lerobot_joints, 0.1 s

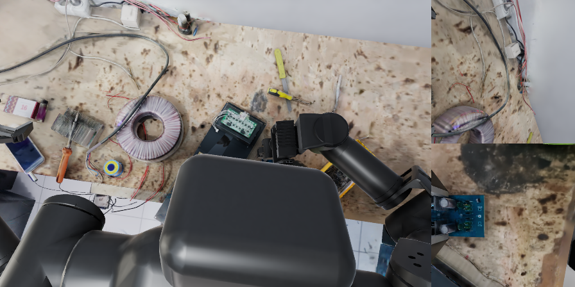R joints -26 -38 59 -103 56 -47 83, 268 -117 33, 0 0 -100, -19 98 0, 43. L joints 28 22 61 -113 1 29 -86, 256 541 242, 70 -40 -59, -50 -87 0, 107. Camera 114 34 922, 18 3 -98, 14 -99 0
{"right_j1.pos": -25.5, "right_j2.pos": -37.5, "right_j3.pos": 58.5, "right_j4.pos": -103.3, "right_j5.pos": 56.2, "right_j6.pos": -47.0, "right_j7.pos": 82.8, "right_grip.pos": 41, "left_j1.pos": 28.2, "left_j2.pos": 22.5, "left_j3.pos": 61.4, "left_j4.pos": -113.1, "left_j5.pos": 0.7, "left_j6.pos": 28.8, "left_j7.pos": -86.3, "left_grip.pos": 100}

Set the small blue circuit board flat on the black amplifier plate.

{"right_j1.pos": -22.8, "right_j2.pos": -38.1, "right_j3.pos": 57.6, "right_j4.pos": -110.3, "right_j5.pos": 53.6, "right_j6.pos": -40.9, "right_j7.pos": 88.8, "right_grip.pos": 0, "left_j1.pos": 28.2, "left_j2.pos": 22.5, "left_j3.pos": 61.4, "left_j4.pos": -113.1, "left_j5.pos": 0.7, "left_j6.pos": 28.8, "left_j7.pos": -86.3, "left_grip.pos": 100}
